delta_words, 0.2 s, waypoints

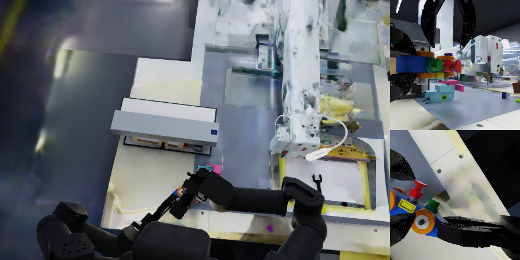R 11 1291 240, -5 100 3, -80 -5 60, 51. L -69 1337 233, 68 -5 73, 4 100 3, 26. Camera 1441, 1 93 37, 100 -1 0

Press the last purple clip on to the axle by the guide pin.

R right 63 down 19 near 29 tipnear 1 cw 20 tipleft 4 close 1 L right 0 tipaway 0 close 26
